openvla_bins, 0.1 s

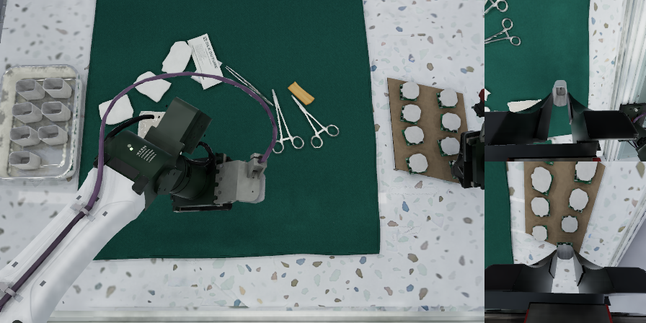R 422 9 798, -9 -26 96, 98 -19 4, 34. L -58 59 734, 51 27 82, -5 96 -28, 27. Camera 843, -2 -24 -97

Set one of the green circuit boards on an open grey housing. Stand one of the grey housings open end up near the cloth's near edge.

128 128 128 128 128 128 67 149 134 129 127 128 132 44
